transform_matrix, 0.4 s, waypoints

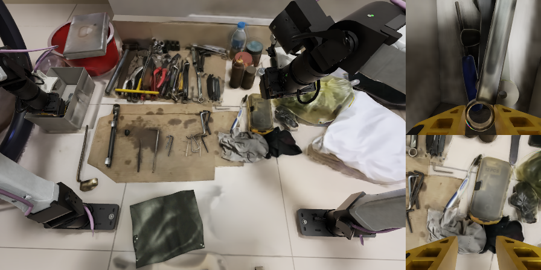R 299 -168 231, 41 8 -91, 20 -98 0, 31. L 330 537 69, 15 18 -97, 10 -98 -16, 23. Camera -32 2 617, 46 2 -89, 3 -100 -1
right matrix: 0.891 0.195 0.411 0.299 0.179 -0.981 0.078 -0.168 0.418 0.004 -0.908 0.231; gripper: 0.031
left matrix: 0.983 0.098 0.155 0.330 0.070 -0.982 0.178 0.537 0.169 -0.164 -0.972 0.069; gripper: 0.023

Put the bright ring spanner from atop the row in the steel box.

right matrix: 0.891 0.195 0.411 0.299 0.178 -0.981 0.078 -0.168 0.418 0.004 -0.908 0.231
left matrix: 0.973 0.099 0.210 0.338 0.076 -0.990 0.116 0.542 0.219 -0.097 -0.971 0.060; gripper: 0.000
